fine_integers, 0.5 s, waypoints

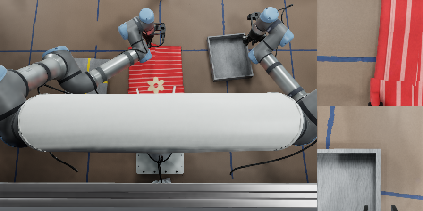R 595 -529 92, 0 0 -100, 10 -100 0, 36. L 633 62 36, 0 0 -100, -100 -3 0, 12. Camera -155 -6 1602, 25 1 -97, -1 -100 -1
59511,-52882,9187,31366,1531,-20,3629,63250,6213,3560,22563,-21847,-42,1165

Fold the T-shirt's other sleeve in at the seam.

59538,-52875,9189,31359,1563,-11,3573,63360,6081,3442,22496,-21910,-1,0
